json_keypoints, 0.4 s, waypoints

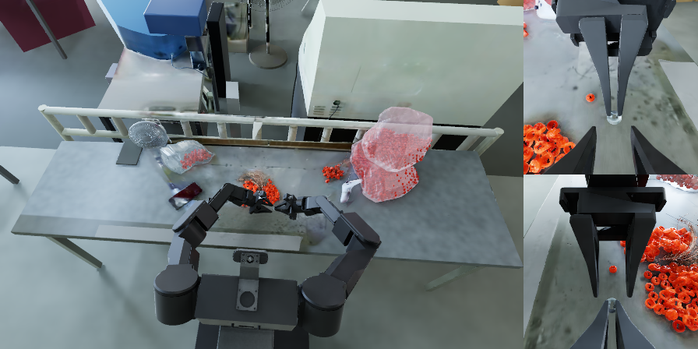R 480 -80 62, 8 89 -45, 100 -10 0, 6. L 484 -48 53, -8 -88 -46, -100 9 1, 31. Camera -156 -38 1316, 55 3 -84, 7 -100 1
{"right": {"points": [470.2, -186.7, 116.2, 467.4, -79.0, 61.8, 493.1, -81.5, 61.7]}, "left": {"points": [494.3, 57.9, 108.6, 458.9, -45.8, 53.5, 509.6, -50.4, 53.2]}}

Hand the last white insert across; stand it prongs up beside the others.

{"right": {"points": [470.2, -186.7, 116.3, 470.3, -79.3, 61.8, 490.2, -81.2, 61.7]}, "left": {"points": [493.4, 50.7, 107.4, 457.9, -52.8, 51.8, 509.2, -57.3, 51.2]}}
